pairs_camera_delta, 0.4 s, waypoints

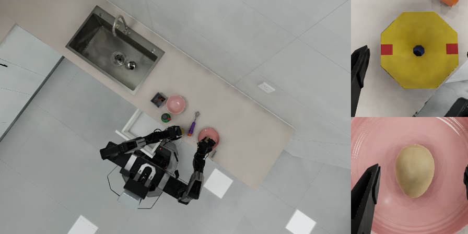R 253 183 1385, 50 -42 76, 68 73 -4, 61. L 30 115 1413, 69 -8 72, 18 98 -6, 74. Camera 1478, 0 -6 -100

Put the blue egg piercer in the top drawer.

R: position x=-3 y=+0 z=+2 rotation rx=-0.3 ry=+0.1 rz=-0.2 grip=+1 | L: position x=+5 y=+0 z=+8 rotation rx=+0.0 ry=+0.5 rz=-0.1
